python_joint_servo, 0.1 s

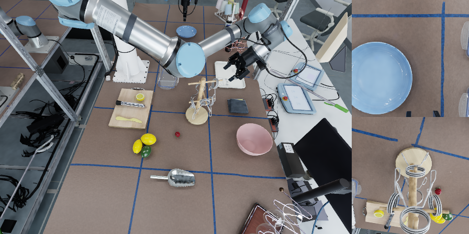R joints 71 -24 54 -155 130 -23, 634 -393 352, -64 -11 -76, 19 -98 -2, 88. L joints -54 -88 -123 -91 -125 -47, 400 472 203, 0 0 -100, -1 -100 0, 31. Camera 396 -1134 1002, -2 57 -82, 100 5 1
right.servo_j([1.247, -0.422, 0.949, -2.714, 2.268, -0.403])
right.gripper.move(0.088)
left.servo_j([-0.943, -1.542, -2.154, -1.582, -2.177, -0.816])
left.gripper.move(0.031)

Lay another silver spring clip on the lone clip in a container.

right.servo_j([1.226, -0.495, 1.047, -2.731, 2.281, -0.352])
right.gripper.move(0.087)
